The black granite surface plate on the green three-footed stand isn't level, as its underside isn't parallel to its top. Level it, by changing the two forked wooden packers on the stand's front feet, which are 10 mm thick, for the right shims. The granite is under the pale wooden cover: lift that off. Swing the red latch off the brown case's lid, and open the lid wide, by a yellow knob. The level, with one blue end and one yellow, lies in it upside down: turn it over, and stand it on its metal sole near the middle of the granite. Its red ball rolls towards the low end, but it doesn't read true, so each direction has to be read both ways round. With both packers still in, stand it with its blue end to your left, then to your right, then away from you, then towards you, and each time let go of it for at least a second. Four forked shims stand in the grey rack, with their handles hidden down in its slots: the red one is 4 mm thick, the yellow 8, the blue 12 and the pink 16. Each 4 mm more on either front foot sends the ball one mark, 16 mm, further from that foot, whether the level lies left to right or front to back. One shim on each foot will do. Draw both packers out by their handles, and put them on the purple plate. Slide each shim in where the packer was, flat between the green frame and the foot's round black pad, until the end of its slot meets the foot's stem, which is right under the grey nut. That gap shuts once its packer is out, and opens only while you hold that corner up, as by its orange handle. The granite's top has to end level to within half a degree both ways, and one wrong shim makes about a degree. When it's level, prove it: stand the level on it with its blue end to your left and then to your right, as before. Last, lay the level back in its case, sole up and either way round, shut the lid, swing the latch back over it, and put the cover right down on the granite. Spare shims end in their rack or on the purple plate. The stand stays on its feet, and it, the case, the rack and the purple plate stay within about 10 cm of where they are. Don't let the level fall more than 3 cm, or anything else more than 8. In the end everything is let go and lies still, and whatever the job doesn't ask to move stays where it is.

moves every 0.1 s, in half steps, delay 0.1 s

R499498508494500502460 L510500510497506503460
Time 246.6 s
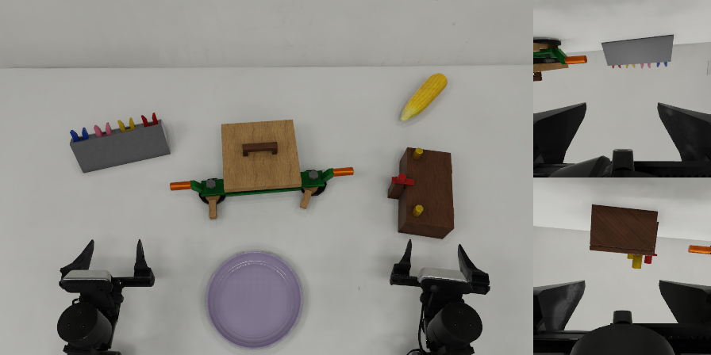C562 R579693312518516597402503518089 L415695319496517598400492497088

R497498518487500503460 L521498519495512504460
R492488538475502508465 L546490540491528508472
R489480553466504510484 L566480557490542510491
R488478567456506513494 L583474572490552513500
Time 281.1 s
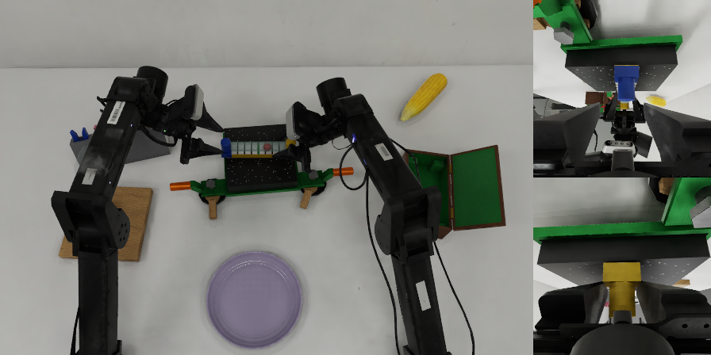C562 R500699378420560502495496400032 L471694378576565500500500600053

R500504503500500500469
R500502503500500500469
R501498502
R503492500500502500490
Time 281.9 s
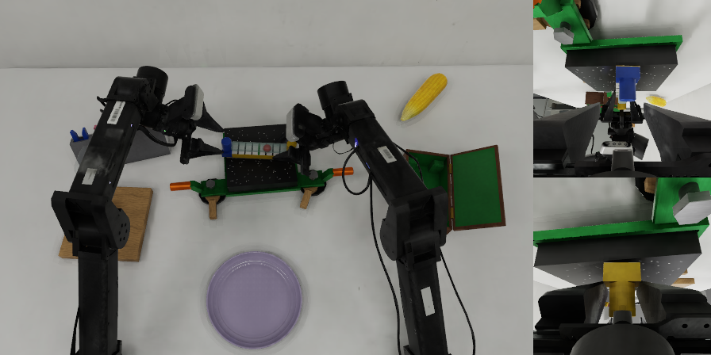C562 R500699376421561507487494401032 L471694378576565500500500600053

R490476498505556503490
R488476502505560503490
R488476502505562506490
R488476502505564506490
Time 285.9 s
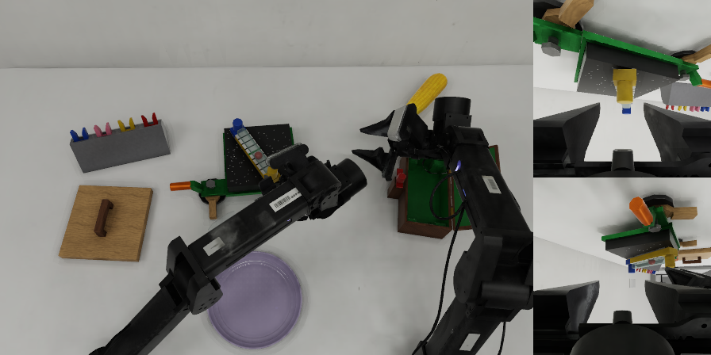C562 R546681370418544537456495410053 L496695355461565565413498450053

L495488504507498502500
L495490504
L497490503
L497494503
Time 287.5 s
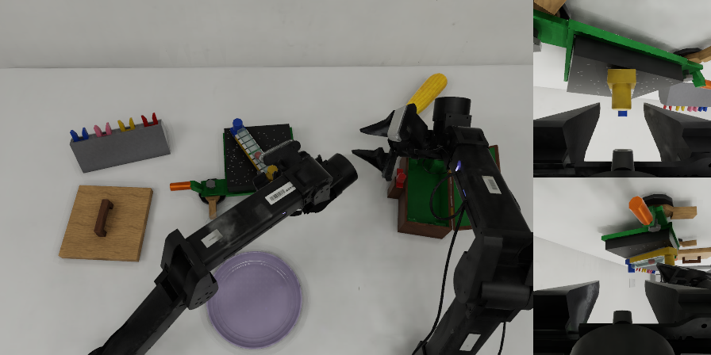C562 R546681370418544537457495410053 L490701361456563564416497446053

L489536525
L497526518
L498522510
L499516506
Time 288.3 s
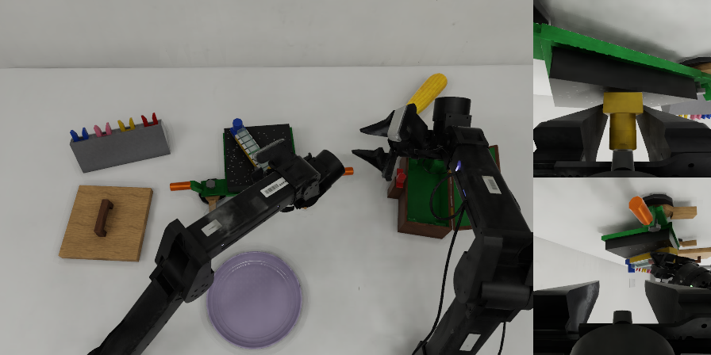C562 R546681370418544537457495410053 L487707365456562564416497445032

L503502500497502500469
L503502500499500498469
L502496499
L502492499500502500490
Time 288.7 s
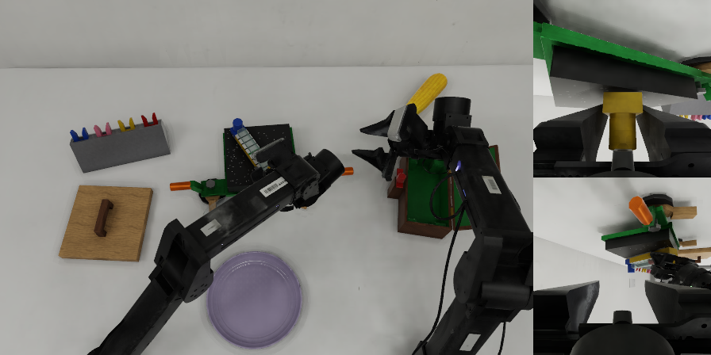C562 R546681370418544537457495410053 L488707365456563564416497446032

L500486497500512500490
L499478496500522500490
L497476497502540499490
L495476504504550499490
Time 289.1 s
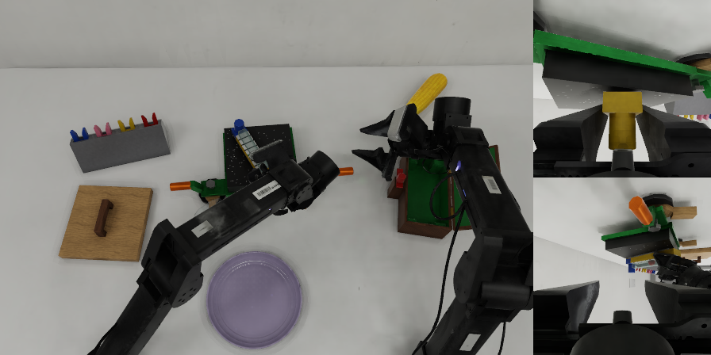C562 R546681370418544537457495410053 L486706364462565566411495454032

L496476511506558498490
L499478514509560498490
L500478516509564498490
L503478516507564496490
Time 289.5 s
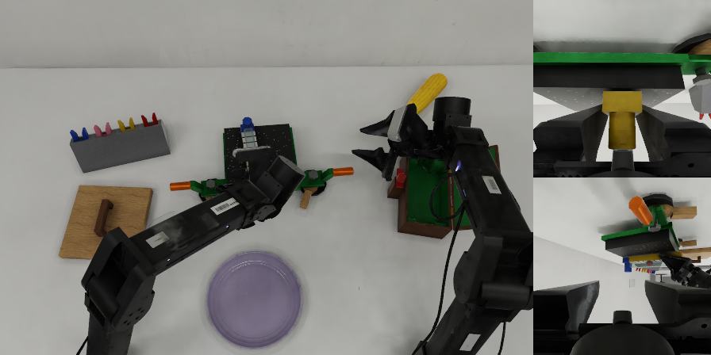C562 R546681370418544537457495410053 L483706364488567573401495488032

L503478516507566496490
L503478513509566495490
L504476515509568495490
L507476515506568495490
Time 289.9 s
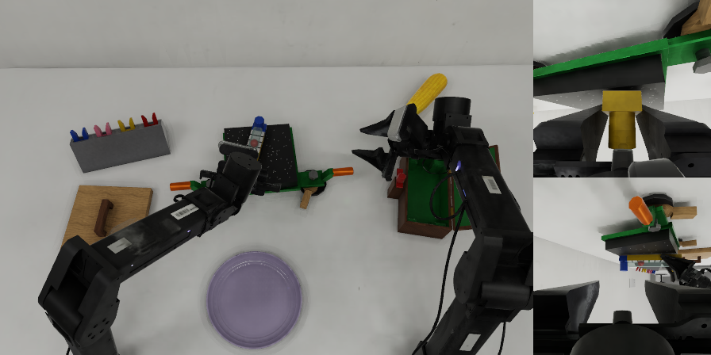C562 R546681370418544537457495410053 L480706367517568571404496527032

L508476516506568495490
L509476514508570494490
L509476514508570494490
L510476515508570494490
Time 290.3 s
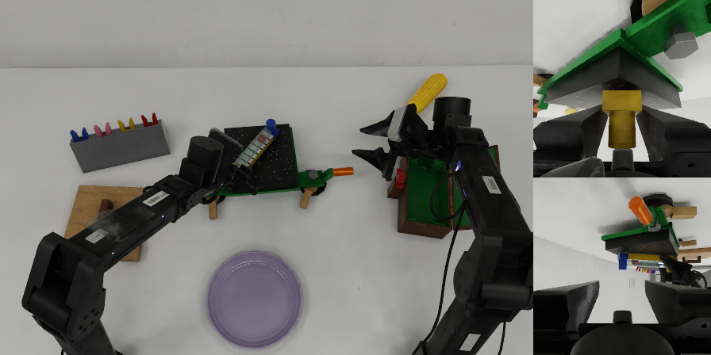C562 R546681370418544537456495410053 L479706370544569557422498562032

L510476515508570494490
L511478514506572495490
L515478511508572494490
L515480509506572492490
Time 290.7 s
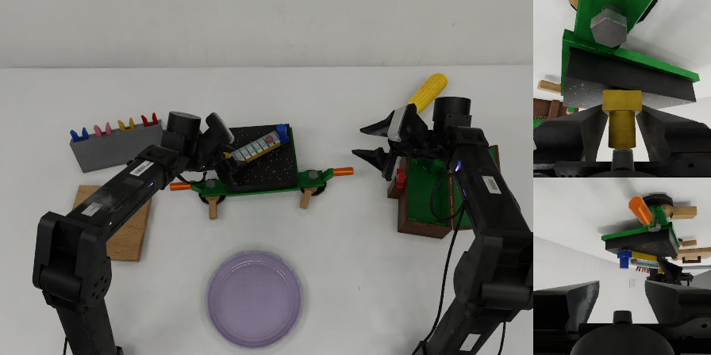C562 R546681370418544537456495410053 L479706375563570535452500588032

L515486506504570492490
L513490500501566492490
L514496491500550490490
L514502486497536487490
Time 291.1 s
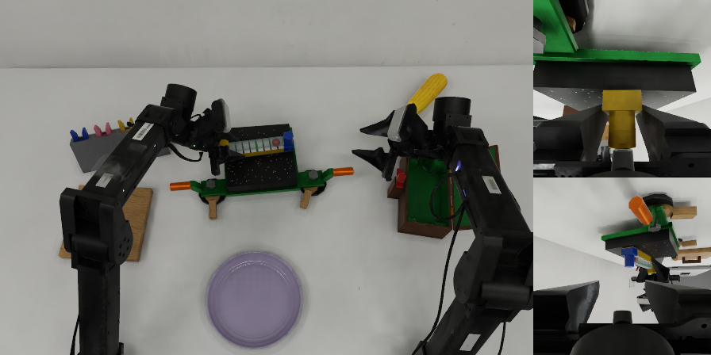C562 R546681370418544537456495410053 L481706380571570510487498599032

L513502487497520490490
L513504487497510490490
L510504490496504493523
L511504491495504494523
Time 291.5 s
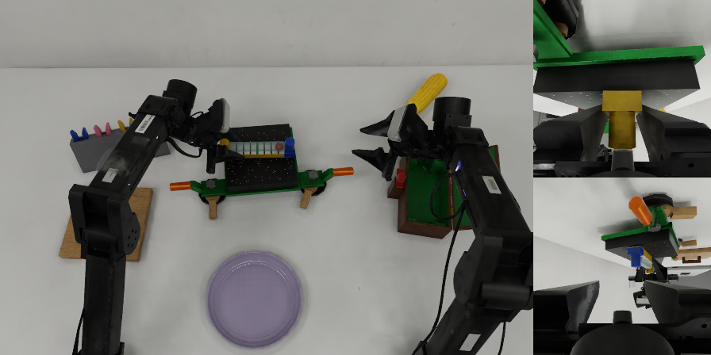C562 R546681370418544537456495410053 L482707379573568503498498600035

L509502492495504494518
L508500494496502495500
L502494493496502495500
L498488494496502495500
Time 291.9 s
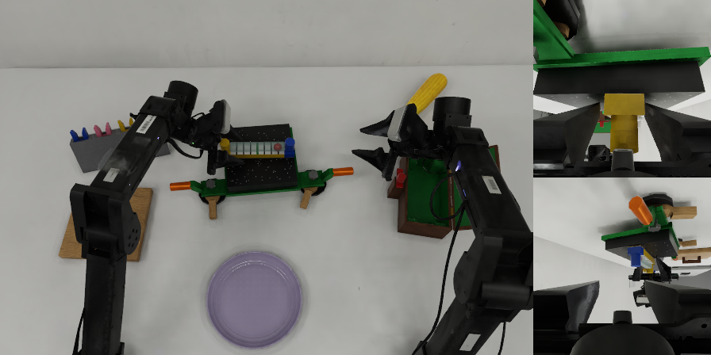C562 R546681370418544537456495410053 L482707378574568502499499600053

L481470495
L469458497
L458452496
L456450494
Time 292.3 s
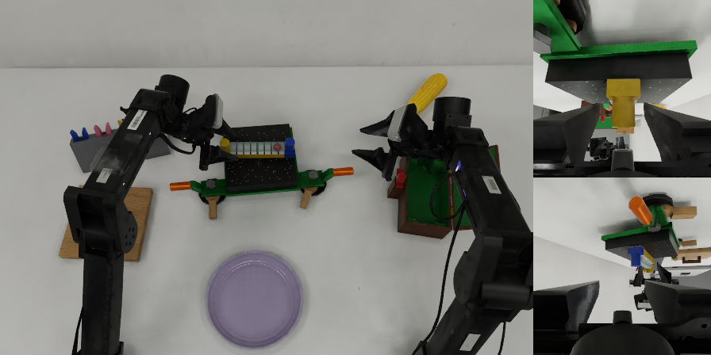C562 R546681370418544537456495410053 L477700379574567502499498600053

L467460491496502495500
L475474489495502497500
L491488492495502497500
L499496493
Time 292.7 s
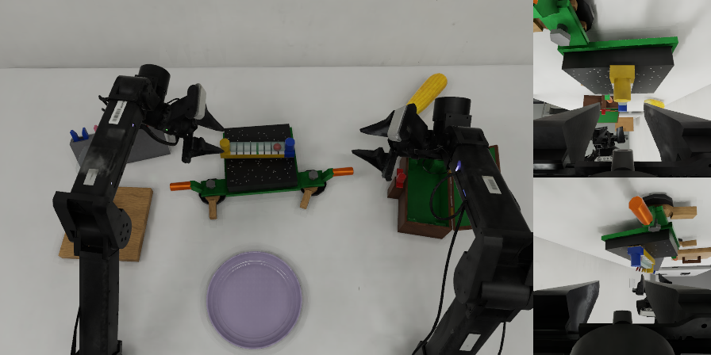C562 R546681370418544537456495410053 L471694379574567502499499600053

L503500495
L505500496
L505498496
L503498497
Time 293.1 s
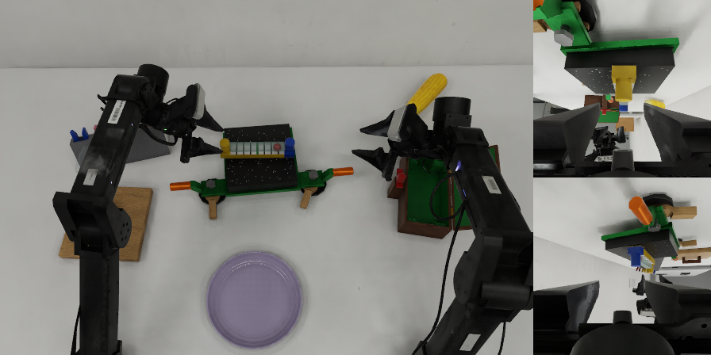C562 R546681370418544537456495410053 L471694378574567501499500600053

hold
hold
hold
hold
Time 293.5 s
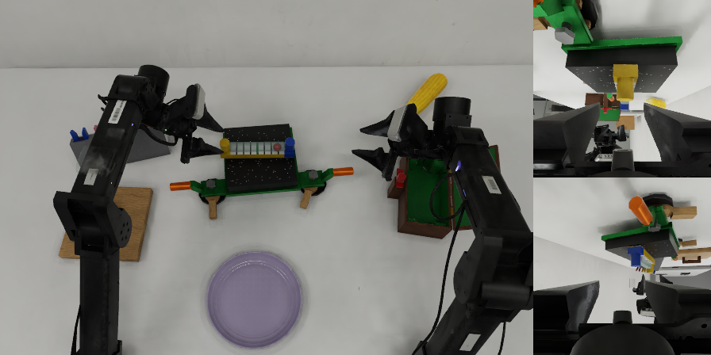C562 R546681370418544537456495410053 L471694378575566500500501600053

hold
L507508502
L515516503
L531532506501498502500
L540542508
L540542511
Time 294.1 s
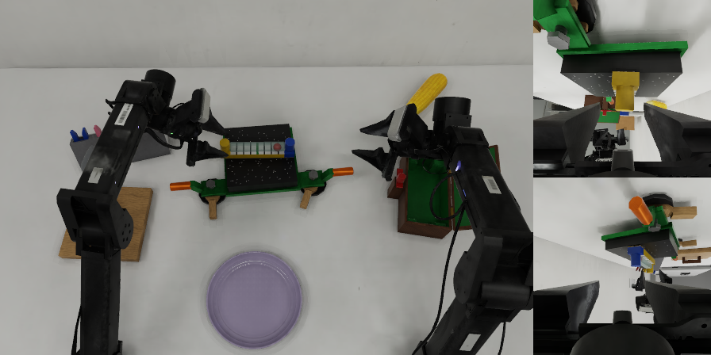C562 R546681370418544537456495410053 L476700378575566499500502600053

L536536509504498505500
L523528509504496505500
L516520507
L508512506
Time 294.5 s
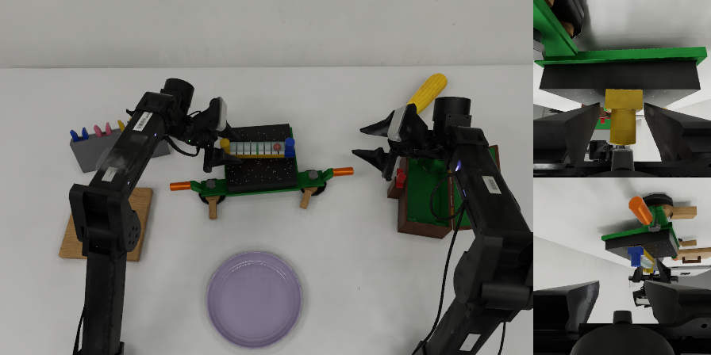C562 R546681370418544537456495410053 L481706378575567500499501600053

L505504506
L503502503501498502460
L500500503500498503460
L498500501500498503460
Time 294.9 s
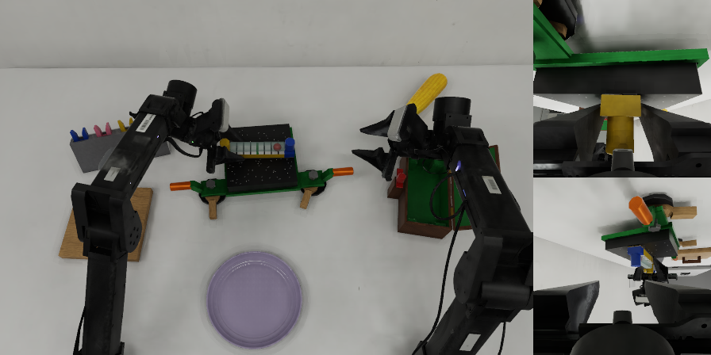C562 R546681370418544537456495410053 L482707379575566501499500600036

L498500501500498503469
L500502500500498503469
L498502501500498503469
L498496501
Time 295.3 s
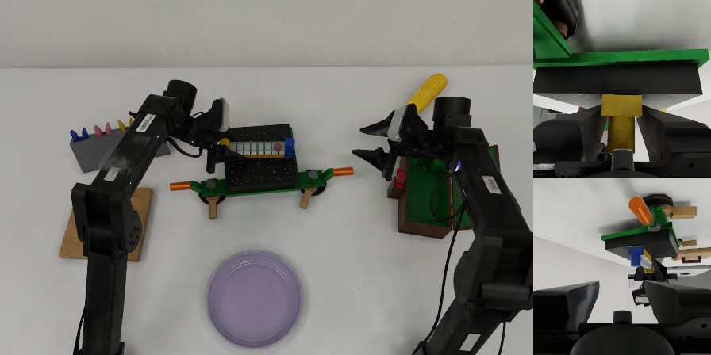C562 R546681370418544537456495410053 L482707379575566501498501600032

L497492500
L497484497501488502490
L498478494503478500490
L503476495504462499490
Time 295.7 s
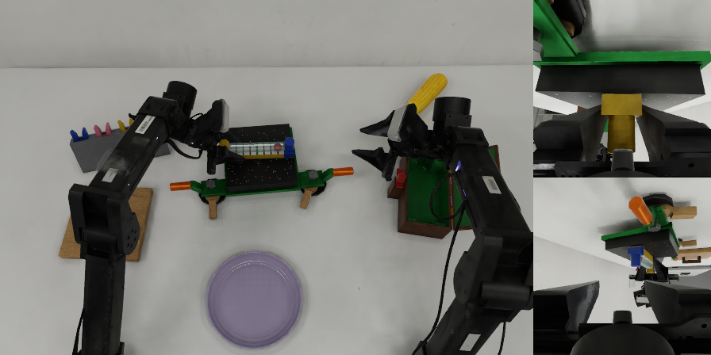C562 R546681370418544537456495410053 L481707377573569505492502600032

L507474496507452496490
L513476500509444495490
L514476504511440494490
L515476506509438492490
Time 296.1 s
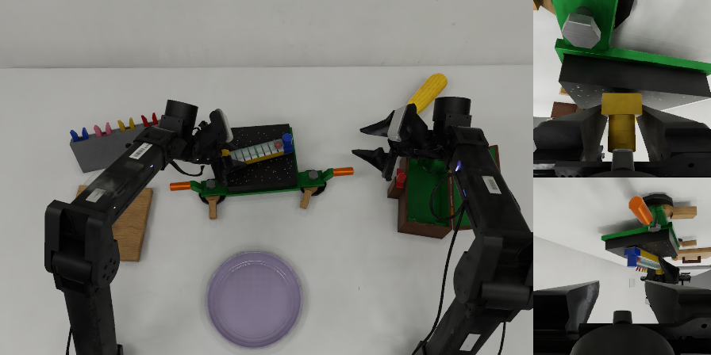C562 R546681370418544537456495410053 L481706374567570525464500593032

L514476507509438492490
L514476507511438494490
L514476507511436494490
L514476507511436494490
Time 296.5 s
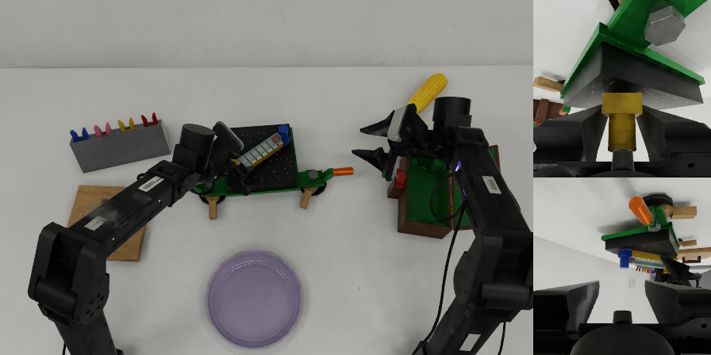C562 R546681370418544537457495410053 L482706370552570549432498574032

L512474508511436494490
L510476510511436494490
L510476510512434493490
L513476510512434493490
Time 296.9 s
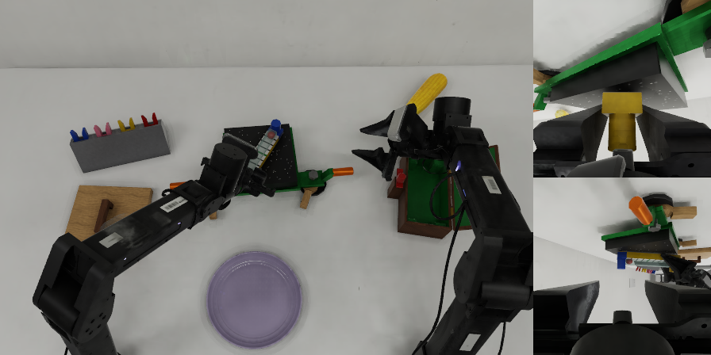C562 R546681370418544537457495410053 L484706367528569566410495544032

L513478513511434494490
L509482514511438494490
L506486513512442495490
L500492513510458497490
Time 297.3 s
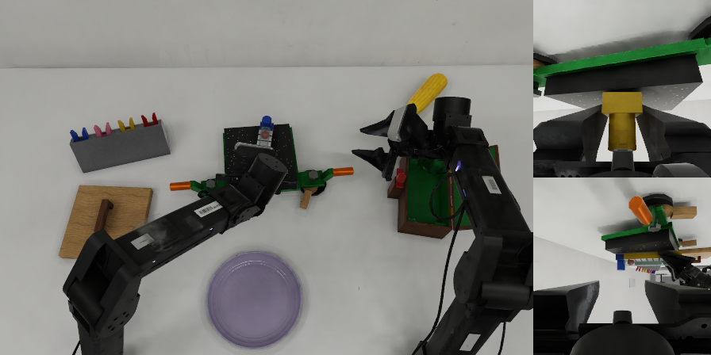C562 R546681370418544537457495410053 L487707366503568573401494509032

L495498509509470498490
L490498510507482499490
L489498509507488502490
L491496508506494501523
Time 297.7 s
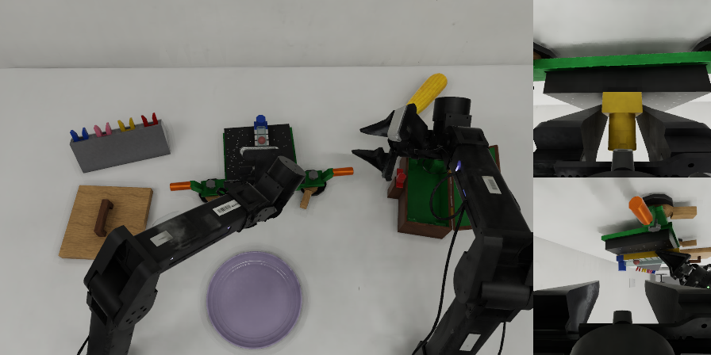C562 R546681370418544537457495410053 L488707366493566575400496494032

L492496506506494501523
L494496508504496502518
L497496505
L497490500
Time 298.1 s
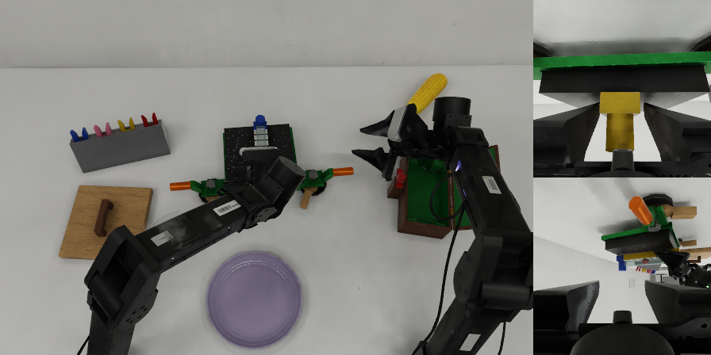C562 R546681370418544537457495410053 L487707366491565575400496492053

L499484496
L500470482
L503454469
L504444458
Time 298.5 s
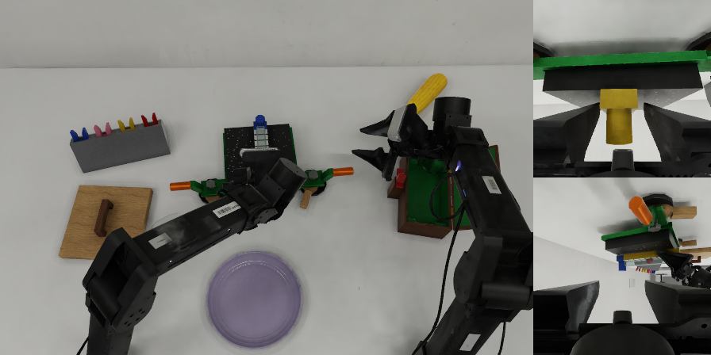C562 R546681370418544537457495410053 L487705364490565575400495492053

L503444453
L501456463
L498466473
L497480487
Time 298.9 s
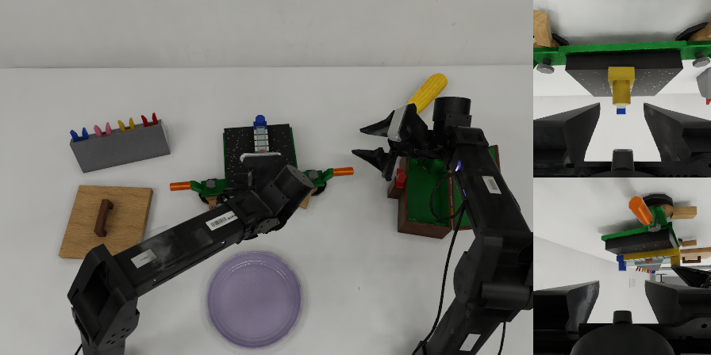C562 R546681370418544537457495410053 L489696356491565576400495492053

L499488496
L498492501
L498492501
L498492501
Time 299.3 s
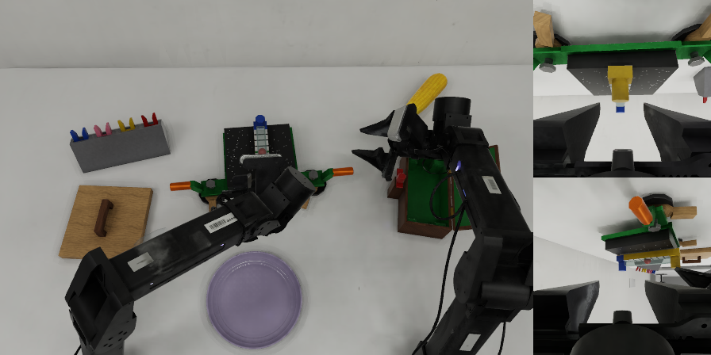C562 R546681370418544537457495410053 L489695355490565575400495492053

L498492501
L500492503
L501494502
hold
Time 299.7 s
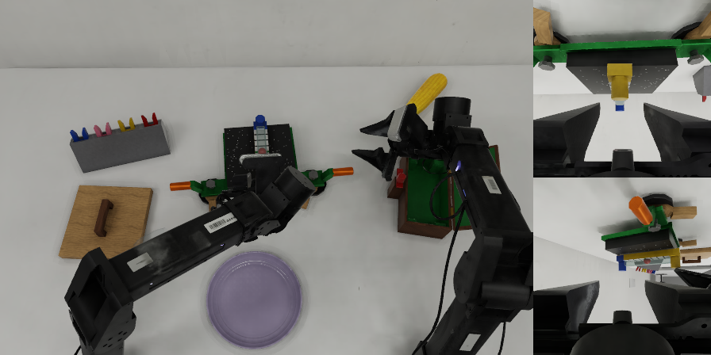C562 R546681370418544537457495410053 L488694355490564576401495491053

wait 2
L498508507
L499516514
L500534528502502499500
L501554538
